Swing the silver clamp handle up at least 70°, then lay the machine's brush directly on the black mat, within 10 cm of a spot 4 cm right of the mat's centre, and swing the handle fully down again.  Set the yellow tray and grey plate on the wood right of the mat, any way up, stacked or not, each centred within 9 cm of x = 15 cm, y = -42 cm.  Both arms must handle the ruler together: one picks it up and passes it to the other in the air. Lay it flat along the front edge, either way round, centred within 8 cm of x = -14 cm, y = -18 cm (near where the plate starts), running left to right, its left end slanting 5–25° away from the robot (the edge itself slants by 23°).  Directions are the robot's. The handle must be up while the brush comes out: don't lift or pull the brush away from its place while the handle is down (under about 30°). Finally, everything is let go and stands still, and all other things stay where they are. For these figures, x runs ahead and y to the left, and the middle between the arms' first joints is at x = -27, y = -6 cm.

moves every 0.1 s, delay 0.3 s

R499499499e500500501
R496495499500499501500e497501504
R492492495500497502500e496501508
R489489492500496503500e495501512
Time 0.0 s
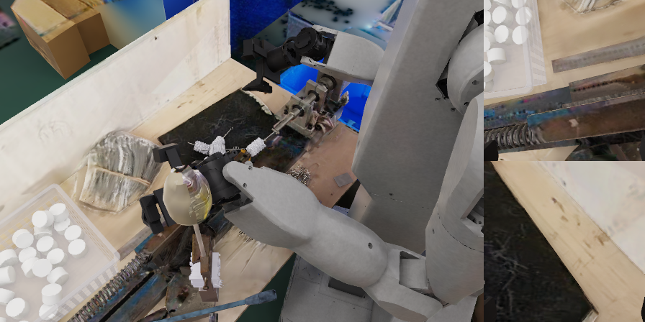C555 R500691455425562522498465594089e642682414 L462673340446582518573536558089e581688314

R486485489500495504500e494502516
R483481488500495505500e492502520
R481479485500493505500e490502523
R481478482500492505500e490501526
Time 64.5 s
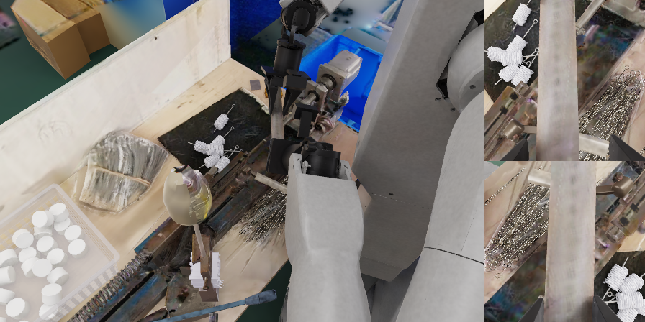C555 R520675405485585449402481498030e595610516 L522673375484575565598522498051e528634231

L501502504
L501500502
hold
hold
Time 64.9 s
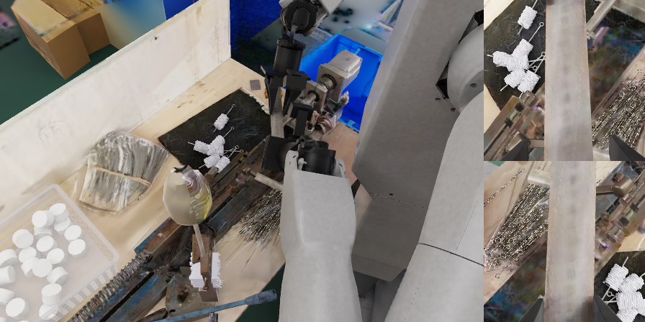C555 R520675405485585449402481498030e595610516 L519676378482574565597525498051e526637234

L501499501500500500460
L500500501500500500460
L500500501500500500463
L500499501501500500472
L501499501501500500472
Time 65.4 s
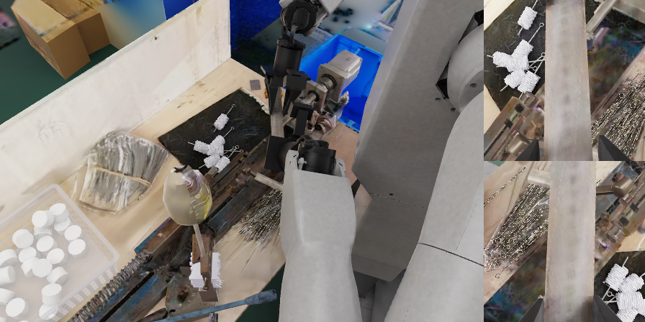C555 R520675405485585449402481498030e595610516 L519676378482574565597525498032e526637234

L500500500500500500472
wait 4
R500500500500500500527
R500500500500500500527
R501501500500500500524
R500501500500500500506
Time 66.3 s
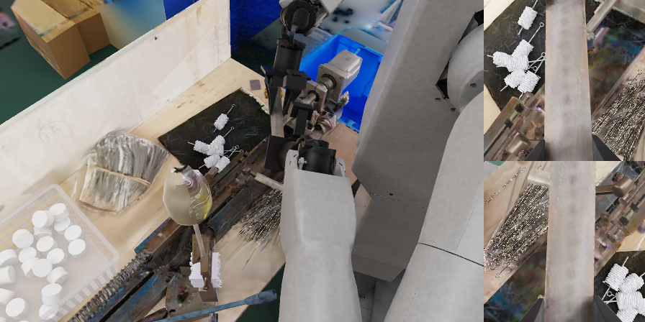C555 R520675405485585449402481498031e595610516 L519676378482574565597525498028e526637235

hold
hold
hold
R502489509
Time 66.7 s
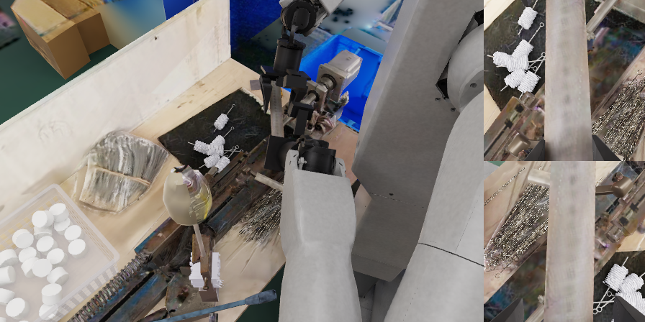C555 R520675405485585449402481498055e596609517 L519676378482574565597525498028e526637235

R503478519501500499500
R498471541503502497500
R491470556505503496500
R486478566506505494500 L506500501500505498490e489488499
R481485568506506493500 L513500502501510495490e484483498
R483492568505506493500 L519498504502517491490e481479499
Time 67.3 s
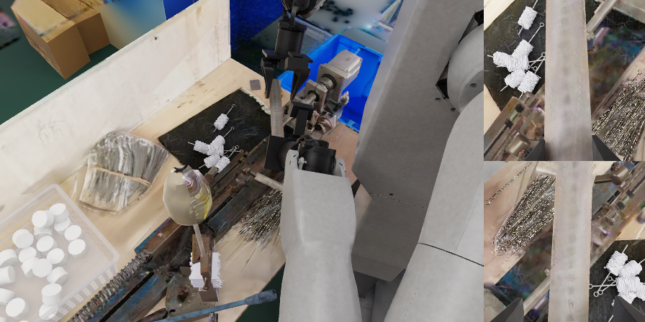C555 R521667414488586451401485497055e601604518 L519676378482574565597525498028e525637235

R485494567504506494500 L516497504502519491490
R489496568502507495500 L518500507502520491490
R491497569501507496500 L525501510501521490490
R496499559500506497500 L534504520500520492490
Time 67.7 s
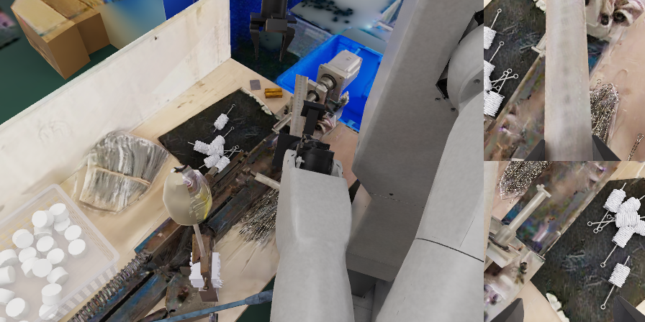C555 R515662440494591458400495503055e609597520 L529676380503573568597514481028e521634235

R498500548499506499500 L539504533501520494490
R500500533498504500500 L541521538501515499490
R501500524498503500500 L538538538500511504490e489540551
R501500512 L526557525501505508490e502533533
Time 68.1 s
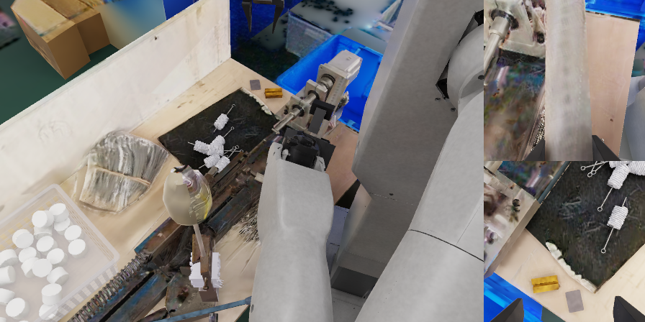C555 R512662465495591460401500511055e616594520 L540678384531571563589502454028e514635242

R500500504 L519568513502503509490e513527517
R500499500 L511572499502501507490
L504571490501500506490
L499559489501499505490
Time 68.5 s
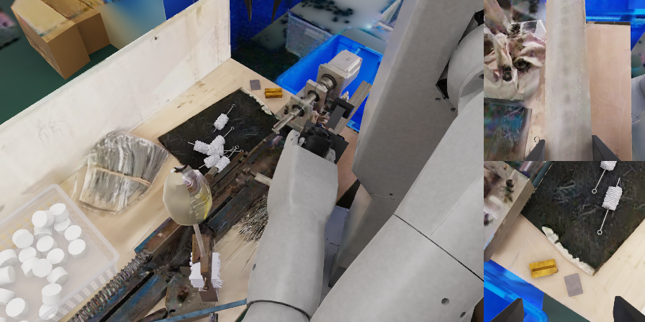C555 R512662473493591458401500515055e619593519 L551693396533572561582511443028e511647256

L498547490500499503490e523513493
L497533492e522511493
L501526492
L504520492
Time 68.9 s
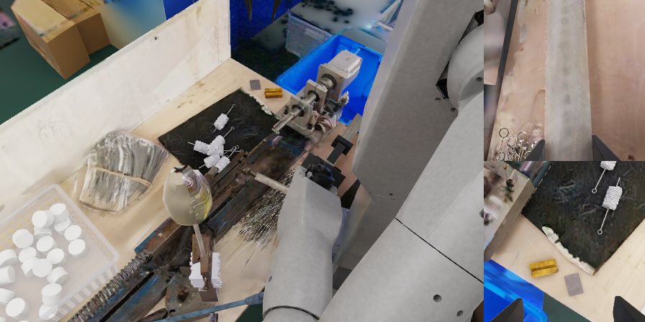C555 R512662473494591458401500515055e619593519 L552720393526574562580519443028e518653256

L501512495
L499506498e508503497
L499502499e507503497
L502501499
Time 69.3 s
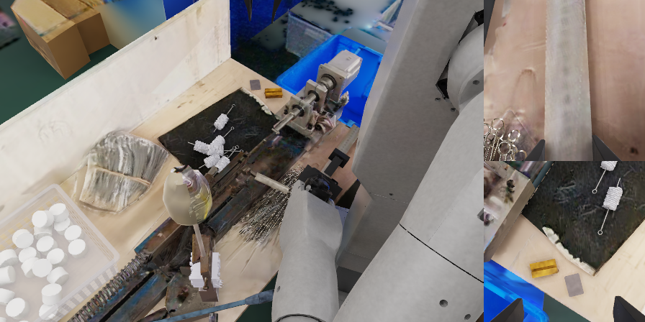C555 R512662473494591458401500515055e619593519 L552729391526574562580519443028e523656254

L505501498
L502501499
L501500499
hold
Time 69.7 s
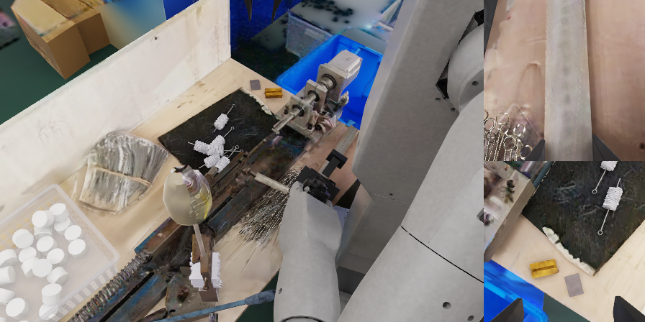C555 R512662473494591458401500515055e619593519 L551729391525574563580520444028e525656254

hold
L501501499500500500518
L500501499500500500518
L500500500500500500517
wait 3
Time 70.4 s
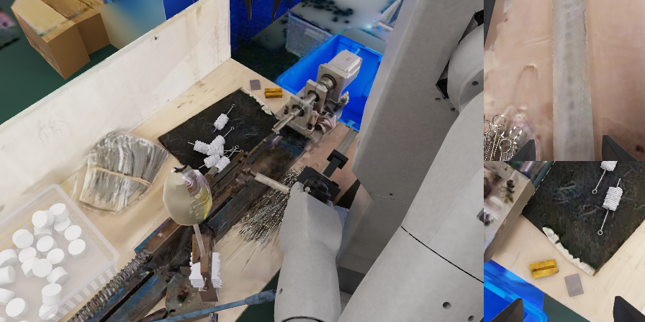C555 R512662473494591458401500515055e619593519 L551729391525573563580520444044e525656254

hold
L503487503
L505473506499500499500
L507451510497500495500
L504437513496500492500
L496441514496500494500
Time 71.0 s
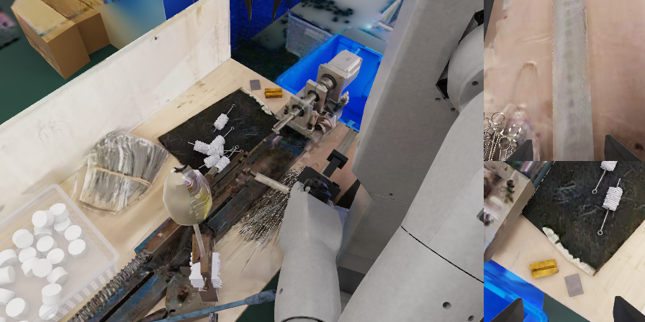C555 R512662473494591458401500515055e619593519 L553726391526575561581517444045e524656254

L496453511497500495500
L500466507498500495500e493501509
L501476504498500496500
L501488502
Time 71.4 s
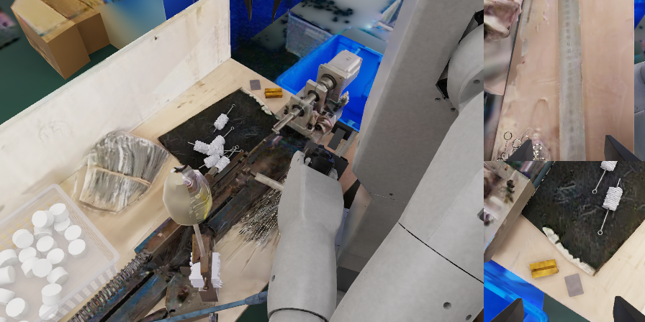C555 R512662473494591458401500515055e619593519 L554704395534575556582505443045e520655256

L501495502
L501498502
L501498501
L500498501
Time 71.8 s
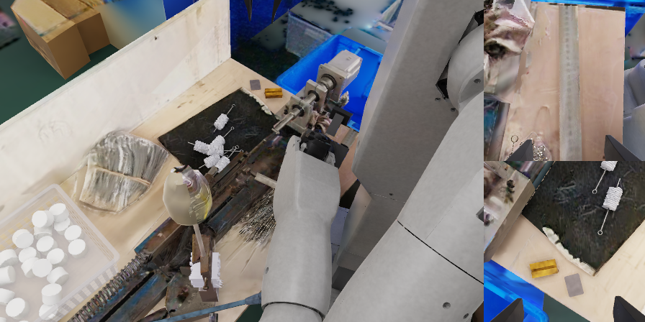C555 R512662473494591458401500515055e619593519 L554699395536575555583501444045e518655258

hold
hold
hold
hold
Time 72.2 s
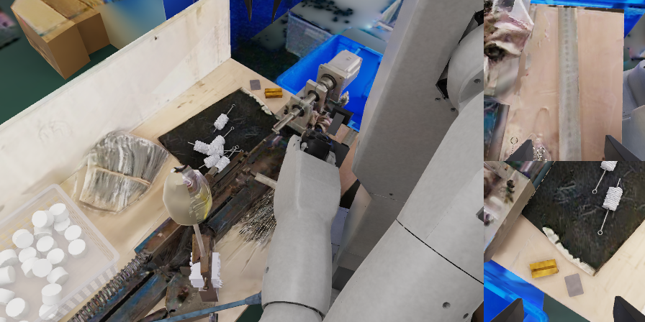C555 R512662473494591458401500515055e619593519 L554699396537575555583501444045e518655258

hold
hold
hold
hold
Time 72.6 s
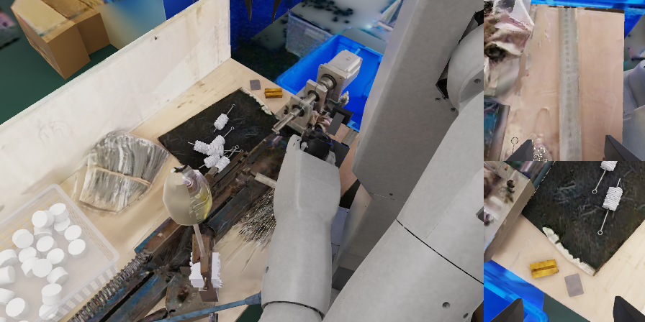C555 R512662473494591458401500515055e619593519 L554699396537575555583501444045e518655258

hold
hold
hold
hold
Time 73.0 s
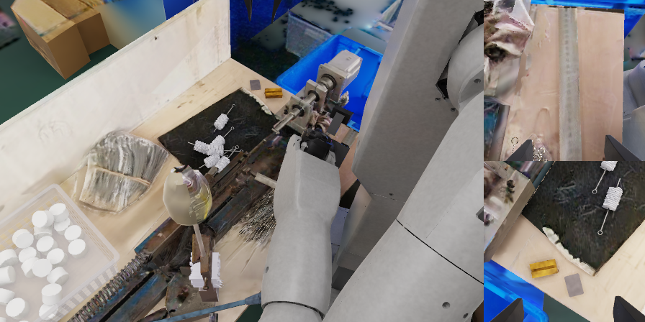C555 R512662473494591458401500515055e619593519 L554699396537575555583501444045e518655258

done
